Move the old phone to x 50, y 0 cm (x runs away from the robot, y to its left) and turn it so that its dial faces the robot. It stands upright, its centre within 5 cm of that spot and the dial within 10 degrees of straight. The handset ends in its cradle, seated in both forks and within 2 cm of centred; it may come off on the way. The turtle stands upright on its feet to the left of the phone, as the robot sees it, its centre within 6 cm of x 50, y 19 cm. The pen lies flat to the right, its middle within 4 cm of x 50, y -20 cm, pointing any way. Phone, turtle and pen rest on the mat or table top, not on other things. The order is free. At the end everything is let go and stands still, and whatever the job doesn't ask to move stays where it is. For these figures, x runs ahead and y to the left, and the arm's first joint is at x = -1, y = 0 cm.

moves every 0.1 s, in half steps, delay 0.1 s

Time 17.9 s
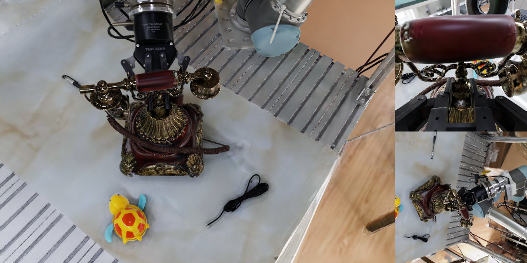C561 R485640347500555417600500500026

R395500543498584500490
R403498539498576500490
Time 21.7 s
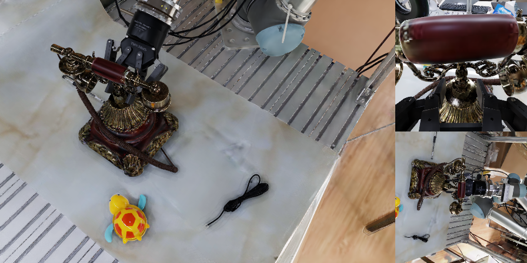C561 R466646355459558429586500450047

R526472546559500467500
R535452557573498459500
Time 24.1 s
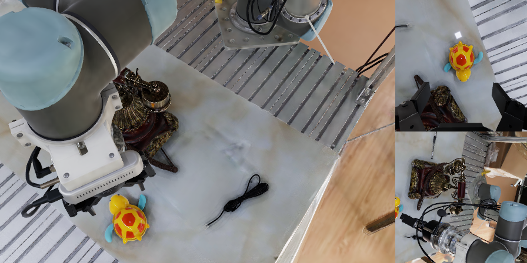C561 R472655302500600500586500552088

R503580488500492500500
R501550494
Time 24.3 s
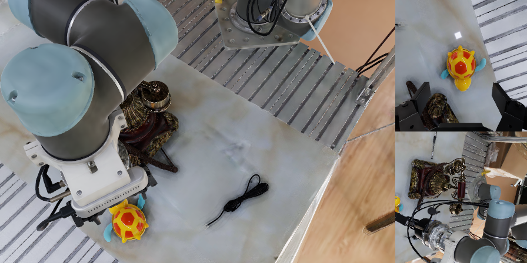C561 R472660301500600500585500553088

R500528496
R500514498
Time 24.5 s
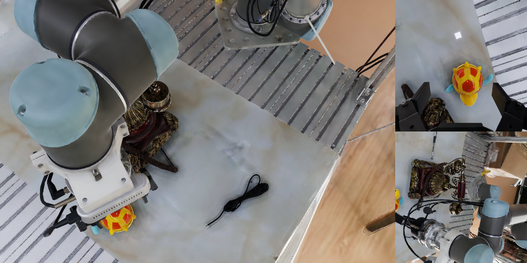C561 R472664300500600500584500554088

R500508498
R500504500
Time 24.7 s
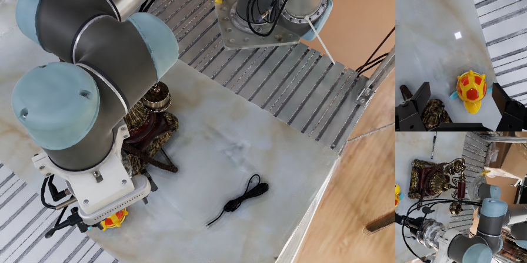C561 R472665300500600500584500554088

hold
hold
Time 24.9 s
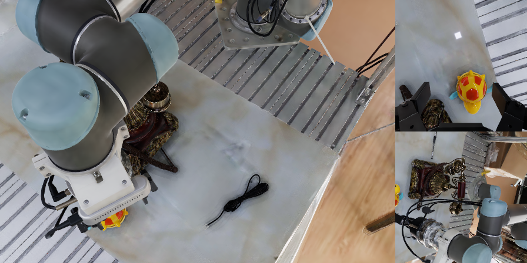C561 R472665300500600500584500555088

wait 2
R488506503
R479510508
R452522520
R430534530
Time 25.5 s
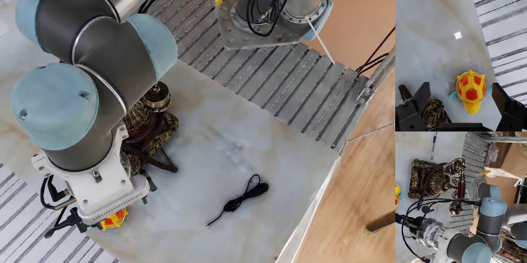C561 R471665301500600500584500555088

R428554530
R434572528
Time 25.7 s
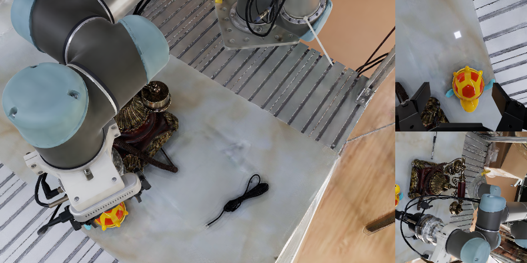C561 R466668303500600500584500555088

R454574520
R471570513
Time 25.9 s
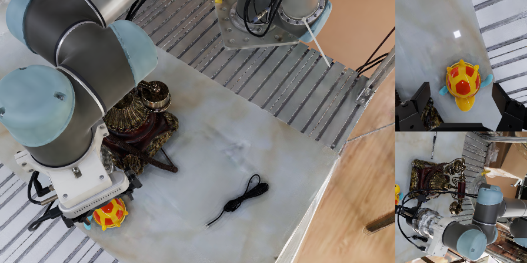C561 R462672304500600500584500555088

R485550507
R492532503
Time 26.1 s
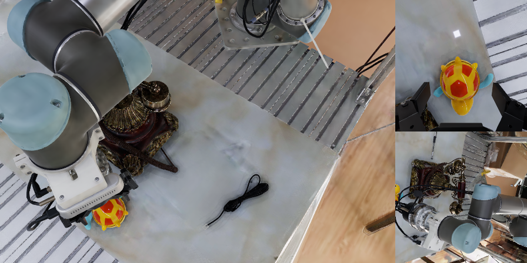C561 R461676305500600500584500555088

R496518502
R498510500
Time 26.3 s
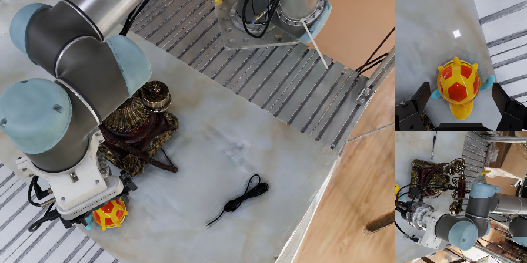C561 R461678305500600500584500555088

R498506500
R498504500
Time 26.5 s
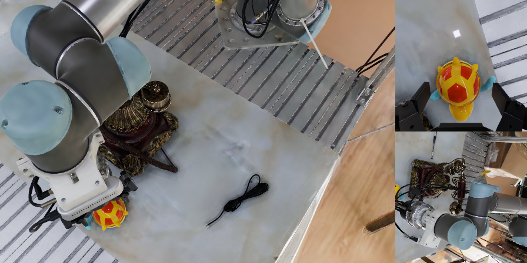C561 R461678305500600500584500555088

hold
hold
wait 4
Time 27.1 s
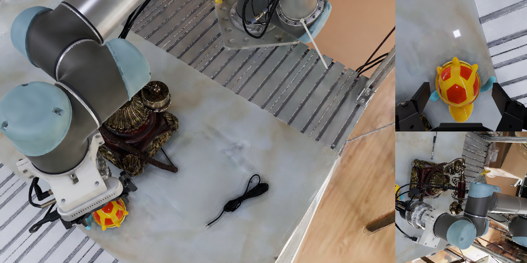C561 R460679305500600500584500555088

R500498500500500500460
R500498500500500500460
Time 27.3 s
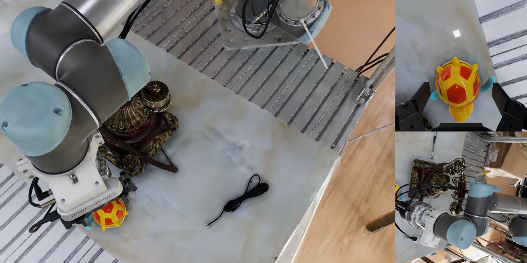C561 R460679305500600500584500555088

R500498500500500500460
hold
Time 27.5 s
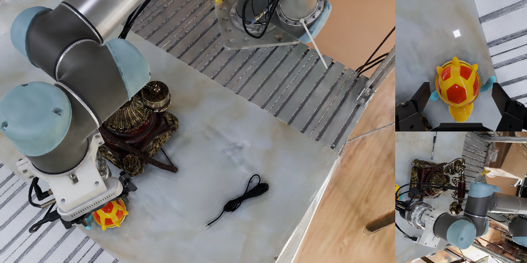C561 R460679305500600500584500555080

R500498500500500500460
R500498500500500500460
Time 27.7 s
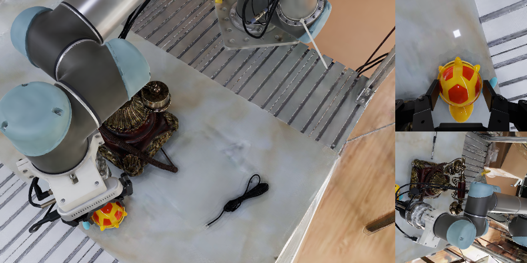C561 R460679305500600500584500555059

R500482500500500500460
R500464500500500500460
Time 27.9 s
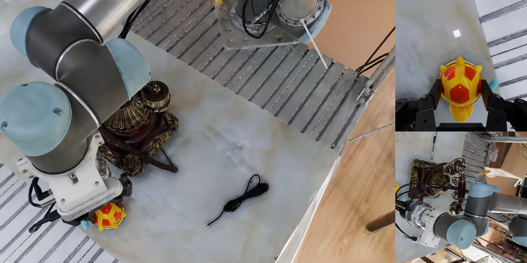C561 R460678305500600500584500555059

R500448500500500500460
R500436500
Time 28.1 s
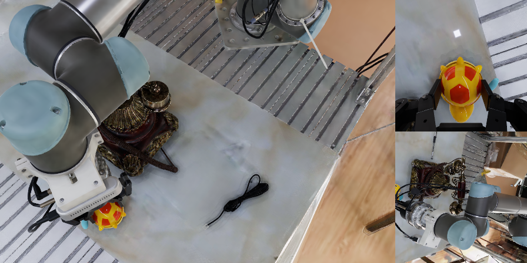C561 R460677305501600501584499555059

R500444500
R500460500
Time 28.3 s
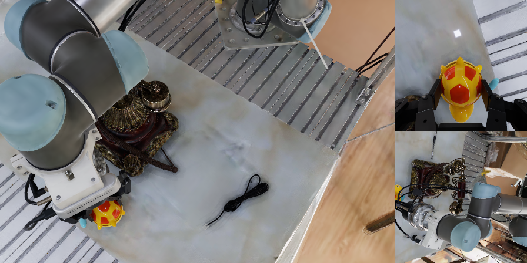C561 R460674305501600501584499555059

R500474500
R500486500
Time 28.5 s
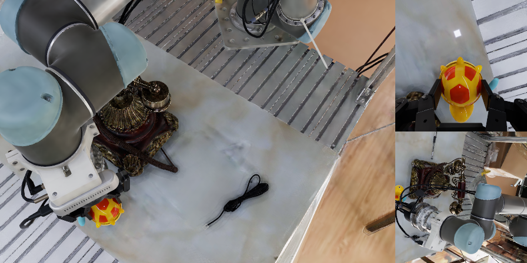C561 R460671305501600501584499555059

R500490498
R500494498
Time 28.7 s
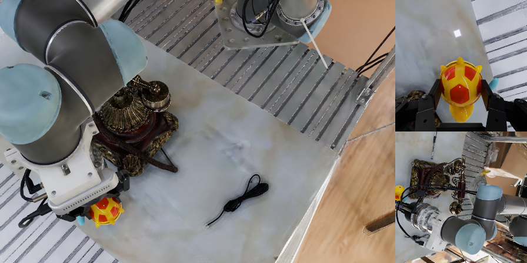C561 R460670305501600501584499555059

R500494498
R500496500
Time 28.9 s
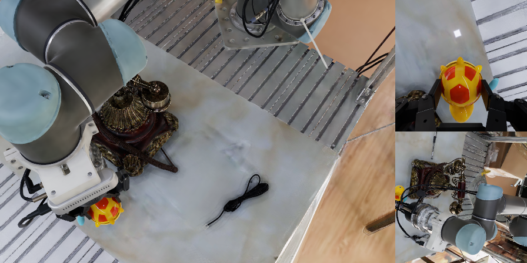C561 R460670305501600500584499555059

R500496500
hold
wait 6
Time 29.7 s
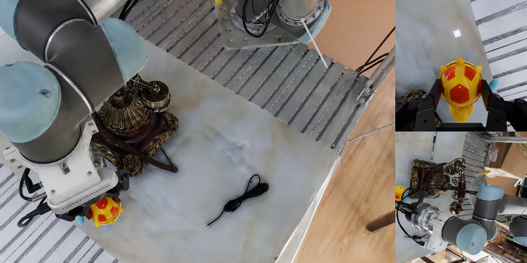C561 R460670305500600500584500555059

hold
hold
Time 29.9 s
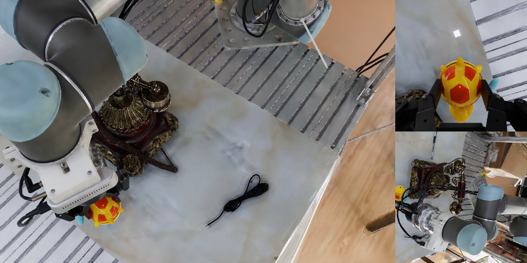C561 R460670305500600500584500555059

hold
R512498501
R526494500
R558486501
R587478502
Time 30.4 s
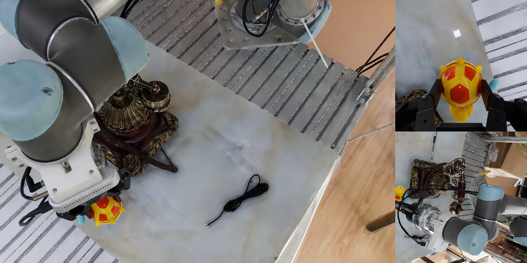C561 R462669305500600500584500555059

R625472507
R654466512
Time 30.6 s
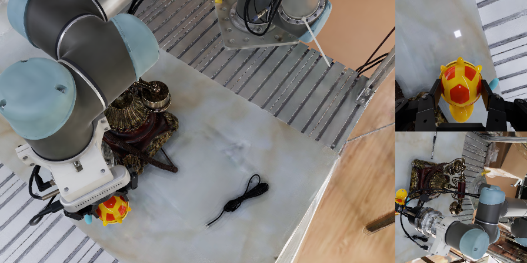C561 R468668305500600500584500555059

R677470526
R688476541
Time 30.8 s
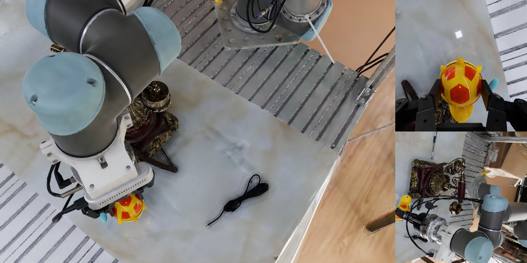C561 R477666306500600500584500555059

R687494566
R682510586
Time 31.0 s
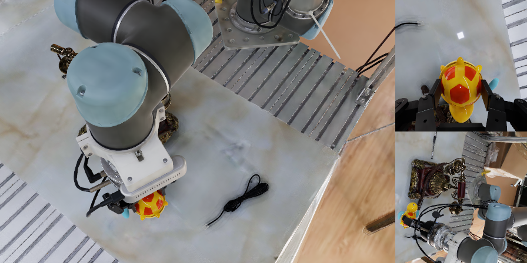C561 R489664309500600500584500555059

R666528604
R651542615
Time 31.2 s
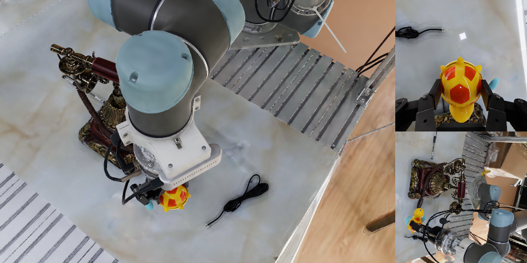C561 R500665314500600500584500555059

R620560604
R594574588
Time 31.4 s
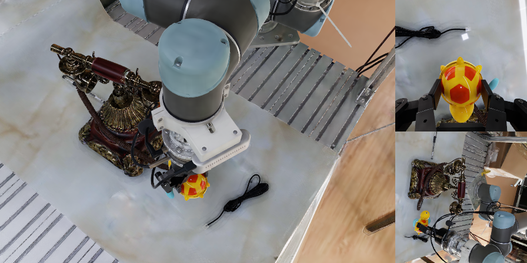C561 R508668321500600500584500555059

R564574561
R540568539
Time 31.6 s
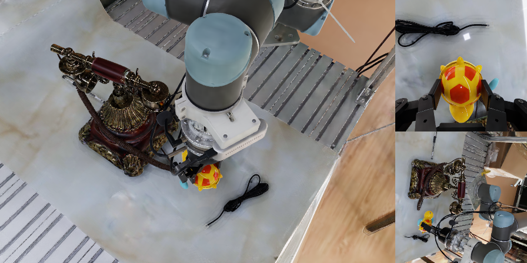C561 R514672326500600500584500555059

R522550520
R511532509
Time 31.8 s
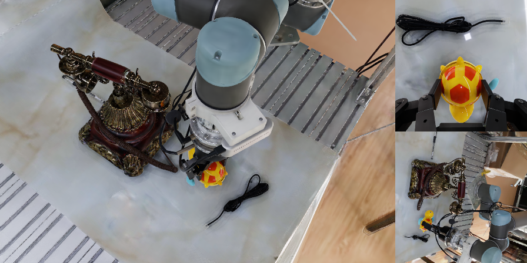C561 R515675328500600500584500555059

R506518503
R504508502
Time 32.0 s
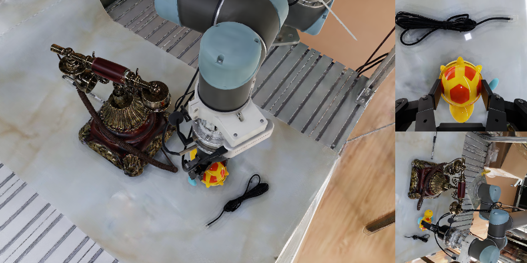C561 R516677329500600500584500555059

R502504500
hold
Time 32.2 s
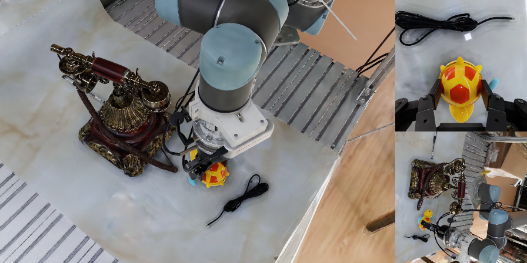C561 R516678329500600500584500555059

hold
hold
R502500500500500500530
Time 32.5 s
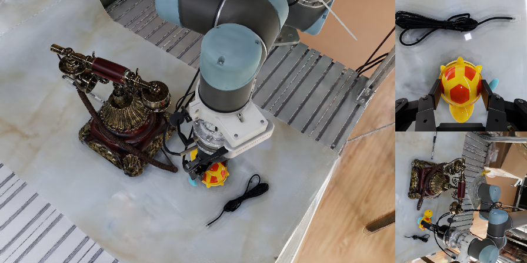C561 R516678329500600500584500555059

R502500500500500500530
R502500500500500500530
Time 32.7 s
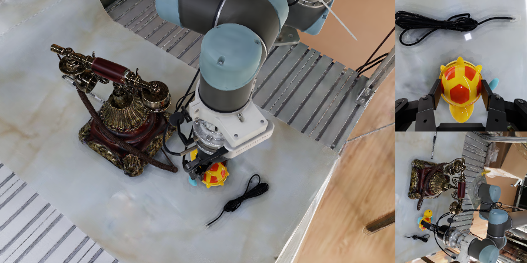C561 R516678329500600500584500555059

R500500500500500500530
R500488500500500500529
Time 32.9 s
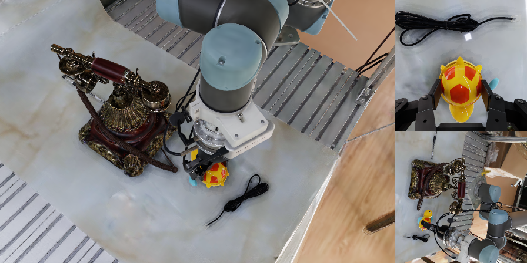C561 R516678329500600500584500555074

R500476500500500500514
R500442500
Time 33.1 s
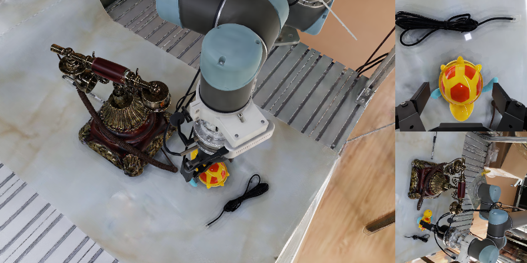C561 R516678329500600500584500555088

R500410498
R500386498
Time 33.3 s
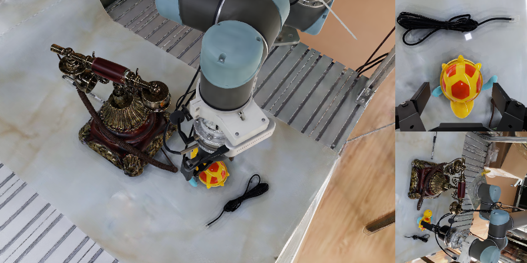C561 R516675329500600500584500555088

R500372500
R500384500
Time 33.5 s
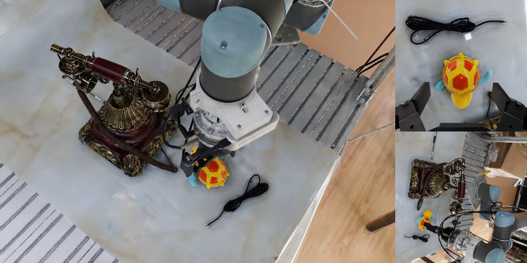C561 R516668329500600500584500555088

R500402500
R500432500
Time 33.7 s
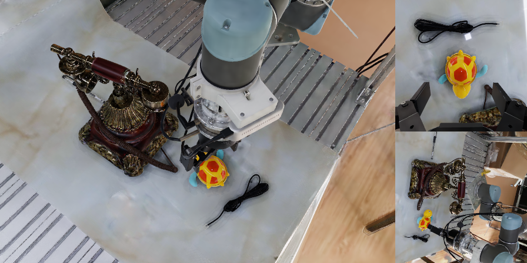C561 R516661329500600500584500555088

R500458500
R500476500
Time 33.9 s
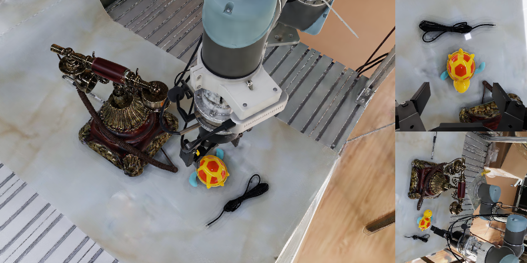C561 R516657329500600500584500555088

R500486500
R500492500
